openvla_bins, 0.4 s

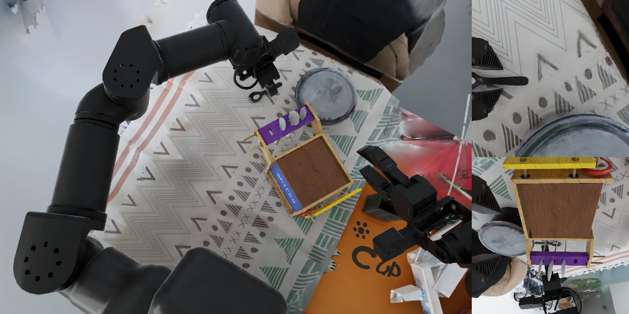R 290 8 814, -37 -51 77, -31 -72 -62, 56. L 95 -210 1070, 18 10 98, 49 85 -18, 25. Camera 1035, 0 -21 -98

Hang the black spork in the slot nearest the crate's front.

128 128 128 128 128 128 134 128 130 135 128 128 128 57
